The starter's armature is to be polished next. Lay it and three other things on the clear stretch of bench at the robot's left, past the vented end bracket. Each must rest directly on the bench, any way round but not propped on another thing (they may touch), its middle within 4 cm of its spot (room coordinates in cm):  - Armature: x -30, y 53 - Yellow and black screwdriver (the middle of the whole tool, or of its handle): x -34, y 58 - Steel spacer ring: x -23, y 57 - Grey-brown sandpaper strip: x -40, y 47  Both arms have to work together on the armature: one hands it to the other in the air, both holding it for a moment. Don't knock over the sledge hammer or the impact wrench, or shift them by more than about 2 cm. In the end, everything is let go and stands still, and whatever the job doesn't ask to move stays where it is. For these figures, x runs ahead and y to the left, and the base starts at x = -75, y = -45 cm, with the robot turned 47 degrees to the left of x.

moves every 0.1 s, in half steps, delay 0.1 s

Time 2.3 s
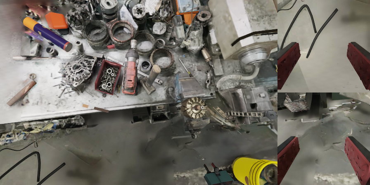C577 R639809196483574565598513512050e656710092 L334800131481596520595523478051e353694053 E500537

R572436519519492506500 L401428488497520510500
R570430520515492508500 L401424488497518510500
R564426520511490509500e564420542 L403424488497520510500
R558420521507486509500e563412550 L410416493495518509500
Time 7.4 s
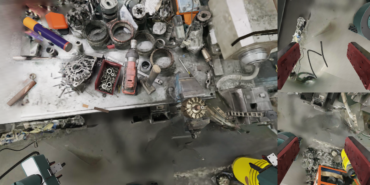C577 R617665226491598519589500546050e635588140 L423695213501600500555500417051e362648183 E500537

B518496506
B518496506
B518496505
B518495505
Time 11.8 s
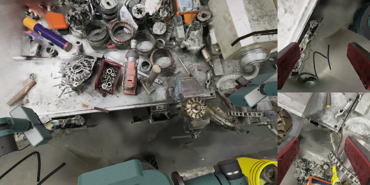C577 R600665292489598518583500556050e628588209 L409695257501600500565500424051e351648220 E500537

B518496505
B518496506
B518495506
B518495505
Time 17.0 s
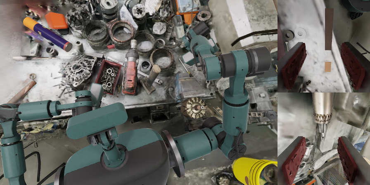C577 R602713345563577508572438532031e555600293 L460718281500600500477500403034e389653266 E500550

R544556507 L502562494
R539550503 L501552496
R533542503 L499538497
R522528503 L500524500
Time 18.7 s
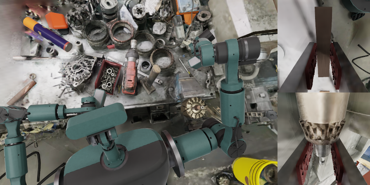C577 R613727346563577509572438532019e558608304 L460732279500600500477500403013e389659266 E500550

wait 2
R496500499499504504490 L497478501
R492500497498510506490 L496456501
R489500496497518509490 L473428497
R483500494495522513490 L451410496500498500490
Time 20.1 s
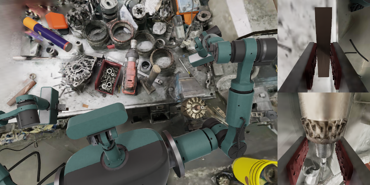C577 R610728344552585504583448520029e567604303 L406717277500600500508500400013e344656243 E500550

R503504497513492505500 L405540495500484500490
R501502498509494503500 L443566493500492500490
R501500498504498501470 L470556494
R502500501500500500470 L490536499
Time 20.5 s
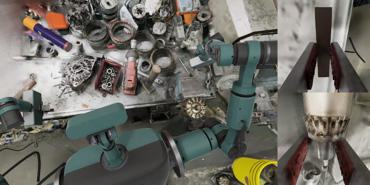C577 R610728344550586512583448520020e566602301 L390728275500600500517500401013e333661232 E500550

R500500500500500500481 L498524499
R500500500500500500481 L500520500
R500502500498500499481 L500512500
hold
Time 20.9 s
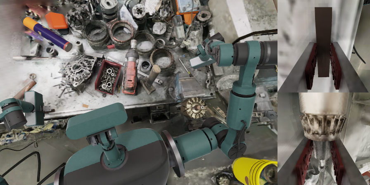C577 R610728344550586512583448520019e566602301 L390731276500600500516500401013e333664231 E500550

hold
hold
R501480492 L500500500500500500518
R501462484 L500500500500500500518
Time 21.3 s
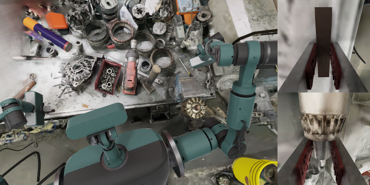C577 R610727344550586512583449521019e567600298 L390731276500600500516500401020e333664231 E500550

R505440474 L500500500500500500510
R505424468
R504410463 L500476500
R505402460 L500452500
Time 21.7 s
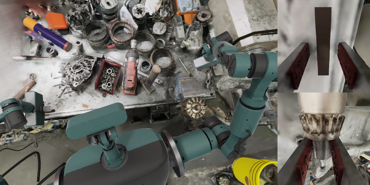C577 R610711337550586511583449522019e571591284 L390730275500600500516500401030e333661231 E500550

R486396468501500504490 L502422501
R465394479499500508490 L502398501
R432410508497500514490 L518392515498488493540
R407426529496500518490 L538392526495474484540
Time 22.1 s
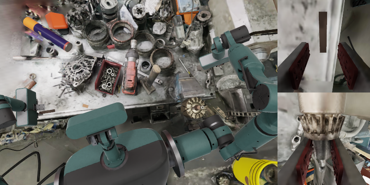C577 R603690332545589510586454523019e576583268 L392711277502600499520499402046e335652232 E500550

R397436536495498520490 L555414536493462478526
R396438538494498519490 L564438541492456474508
R394440538494498519490e478508526 L565444544491456471500
R393440540494498519490e474510531 L566442542490456473500
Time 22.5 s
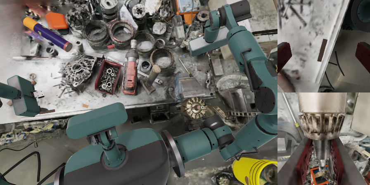C577 R581676341531595506591468526019e575583270 L405695285523597496549486414071e340643237 E500550

R391442535493498521490 L566444542490454473500
R388446530492498525490 L568444542491454471500
R383450519490496528490 L566444542491456471500
R380456510489496532490 L565442543492456474500
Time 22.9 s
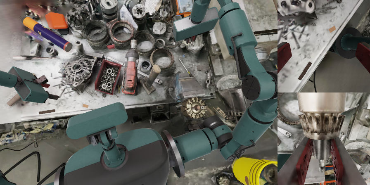C577 R556664347513599500595487530019e572586278 L419683295543590501571467438071e345639240 E500550

R376464492486496535490 L565442543490456473500
R377468483485496539490 L565444543491456471500
R376476473483494543490 L565444543492456474500
R378484462483494545490 L565442543492456474500
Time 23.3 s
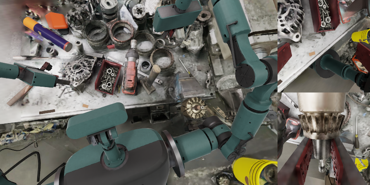C577 R529658344484598489593519533019e572589285 L434670305559580513579447468071e348635242 E500550

R380490450482494547490 L565442543491454471500
R383494445484494547490 L565442543491454471500
R385494442484494547490 L564444543492456474500
R383494441481494549490 L564444543492456474500
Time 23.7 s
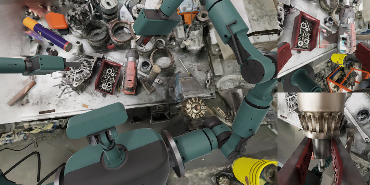C577 R502656332452584476578554532019e576590288 L448657314567567530571429500071e352629242 E500551

R390494444482494547490 L560446542491458476500
R395494447483494543490 L559448539493460477500
R421494460486496533490 L543460529497470484500
R448498474492496523490 L529472520498480489500
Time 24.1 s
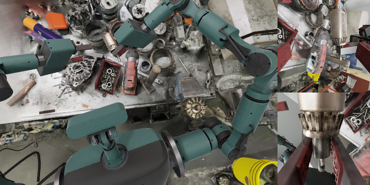C577 R481656321430562464556579526019e578592293 L460647323567558546554419523071e358620241 E500551

R475498487496498511490 L516486510498490493500
R495498496 L504496501
hold
hold
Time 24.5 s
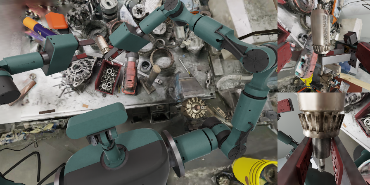C577 R478656320427558463552582525019e578593295 L462645324567556549550418527071e362618241 E500551

hold
L514518515498498499500
L529536533498496499500
L536544538498496499500
L538544536498496499500
L535536529
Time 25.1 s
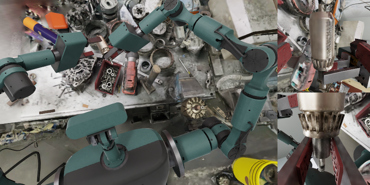C577 R477656320427558463552582525019e578593295 L469653331565557551549418529071e367619245 E500551

L530528523
L517516512497500501460
L504504501497500501460
L500500500500500500460
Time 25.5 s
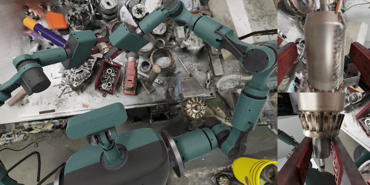C577 R477656320427558463552582525019e578593295 L472657334564558550550419530039e372620249 E500551

L500500500500500500461
L500500500500500500462
L502500501501500498462
L500500500500500500462
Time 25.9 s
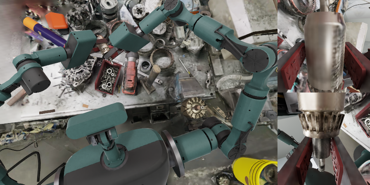C577 R477656320427558463552582525019e578593295 L472657335565557550549418530038e372620249 E500551

hold
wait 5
R500498500500500500540
R500500500500500500540
R500500500500500500537
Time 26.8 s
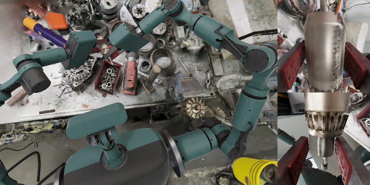C577 R477655320427557463551582526047e578593295 L472658334564558550550419531038e372621249 E500551

R500502500500500500519
hold
hold
hold
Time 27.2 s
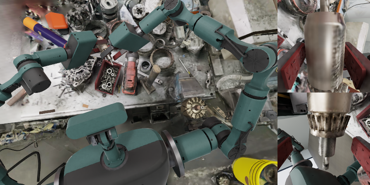C577 R477655320427557463551582526065e579593295 L472658334564558550550419530038e372621249 E500551

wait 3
R520484511
R540468520
R567464534502500494500 L476502496499502504490
R588468545503500491500 L449504493497502508490
R603492552508500482500 L417512488495502515490
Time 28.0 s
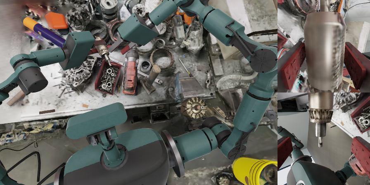C577 R490648326429560463553580528065e584593294 L467658333563560549552421531038e369621248 E500551

R614516556512498472500 L392518482491504520490
R615524559512498470500 L386530474489506526490
R615526558512498470500 L386542468487506532490
R617528555514498471500 L393556461486508535490
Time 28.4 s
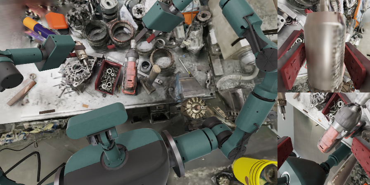C577 R516652339445577469569563535065e588594295 L443665328551576540569436533038e361622244 E500551

R617530553514498471500 L400564457485508537490
R617542540512498472500 L404570454485508539490
R617552529512498472500 L405572455484508541490
R612564513511498474500 L406572453483508543490
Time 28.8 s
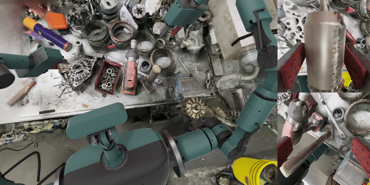C577 R542662348464590476580543542065e592594295 L422680318528592527586463534038e357622241 E500551

R608572501510498478500 L406572453484510541490
R602582486506498481479 L415578458486508535490
R593584475506498483479 L422582463486506533490
R589586469508500484492 L442586472490506524490
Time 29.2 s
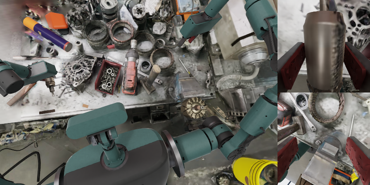C577 R564679346478596481584528546047e599593291 L403697308502599516595493531038e355623241 E500551

R588590467507500486500 L460590482495504513490
R568596475504498489500 L474590489498502506490
R549604481503498491500 L483588494
R525582488 L488580498
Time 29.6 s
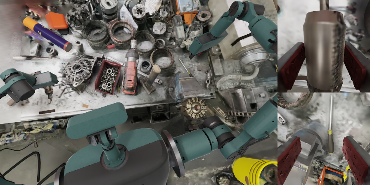C577 R579700340488598486586518547046e605594289 L397716306497599514596499529038e353629243 E500551

R506560494 L490574499
R500530500 L494552498
R500506500 L497532497
L498522499
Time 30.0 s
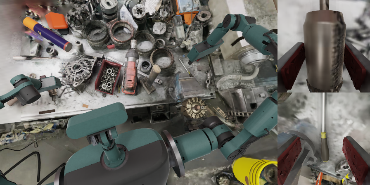C577 R580708340489598485586517547045e606596292 L396728306497599514596499529038e351635245 E500551

L498520499
L499510497
hold
hold
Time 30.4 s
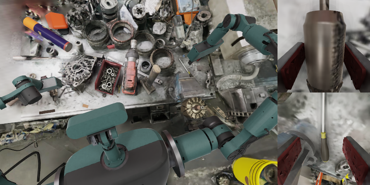C577 R580708340489598485586517547045e606596292 L396730306497599514596499529038e351636245 E500551

hold
R497526497500500500479 L500502500499500502520
R494550494500500500479 L500500500499500502520
R493564489500500500492 L500500500500500500515
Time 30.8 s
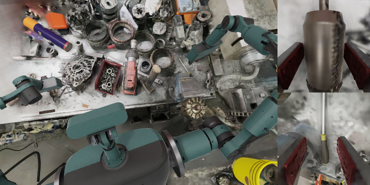C577 R580713339489598486586517547027e605597294 L396730306496599514596500529058e351636245 E500551

R493572489
R493564489 L500474500
R492552491 L500446500
R496534494 L501416503
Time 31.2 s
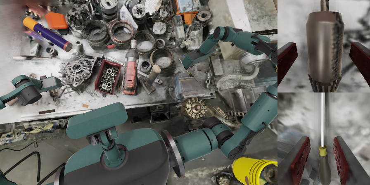C577 R578727337488598486586517547025e605601300 L396724306496599514596500529058e352633244 E500551

R499520497 L500396500
R499514497 L500412500
R499514497 L499432502
R498508499 L499466502
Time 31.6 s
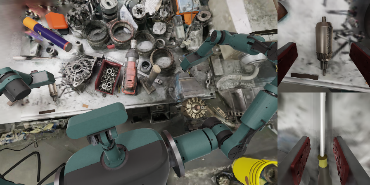C577 R578730337488598486586517547025e605603302 L395706306496599514596500529058e352626241 E500551

L502492501
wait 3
R500502500
R500504500
hold
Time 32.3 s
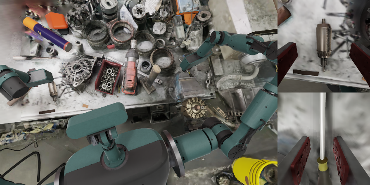C577 R578731336488598486586517547025e604604303 L396704307496599515596499529058e353625240 E500551

hold
hold
hold
R500502500
R500504500
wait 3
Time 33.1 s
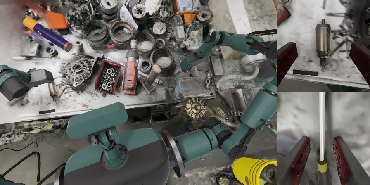C577 R578731337488598486586517547025e605604303 L396704307496599515596499529058e353625240 E500551

hold
R500502500500500500475
R500502500500500500475
R497500497499500502490
R500498500500500500495
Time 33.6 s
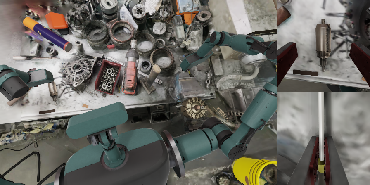C577 R578731336488598486586517547005e605604302 L396704307496599515596499529058e353625240 E500551

hold
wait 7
R501480503 L507494498501498496500
R503460505 L517486499502498494500
R506438506 L527478501503498491500
